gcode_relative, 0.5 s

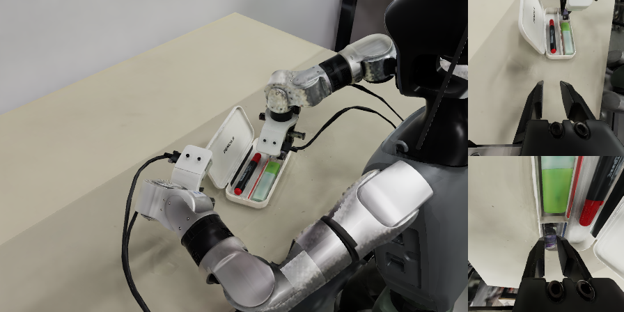R 317 -88 30, 4 -17 -98, 94 33 -2, 16. L 286 178 86, 21 -67 -71, -95 -32 2, 25. Camera -132 557 677, 51 -56 -65, -74 -68 0

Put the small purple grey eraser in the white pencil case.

T1 G91 G1 X0.4 Y-0.8 Z0.0 A-0.1 B0.1 C0.1 S0.0
T2 G91 G1 X0.0 Y0.0 Z0.0 A0.0 B0.0 C0.0 S24.4
